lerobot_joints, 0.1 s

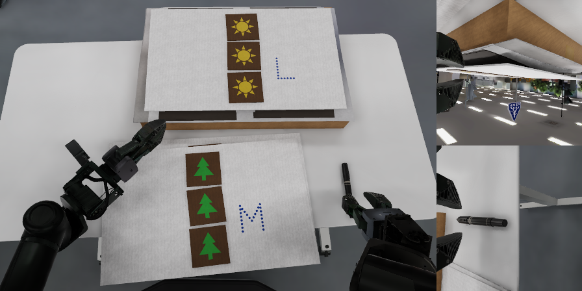R joints 21 -7 -16 -140 -163 -75 -35, 351 -360 64, 62 -1 -78, -5 100 -5, 36. L joints -3 25 -10 -80 107 36 -15, 514 121 100, 75 -65 -5, 6 0 100, 19. Camera 168 -16 867, 36 0 -93, 1 -100 1
{"right_j1.pos": 20.5, "right_j2.pos": -6.7, "right_j3.pos": -16.3, "right_j4.pos": -140.4, "right_j5.pos": -162.7, "right_j6.pos": -74.5, "right_j7.pos": -34.8, "right_grip.pos": 37, "left_j1.pos": -3.3, "left_j2.pos": 25.3, "left_j3.pos": -9.5, "left_j4.pos": -79.7, "left_j5.pos": 106.5, "left_j6.pos": 35.5, "left_j7.pos": -15.3, "left_grip.pos": 19}

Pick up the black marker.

{"right_j1.pos": 19.1, "right_j2.pos": -6.4, "right_j3.pos": -17.5, "right_j4.pos": -140.6, "right_j5.pos": -163.2, "right_j6.pos": -78.1, "right_j7.pos": -36.0, "right_grip.pos": 38, "left_j1.pos": -3.3, "left_j2.pos": 25.3, "left_j3.pos": -9.5, "left_j4.pos": -79.7, "left_j5.pos": 106.5, "left_j6.pos": 35.5, "left_j7.pos": -15.3, "left_grip.pos": 20}
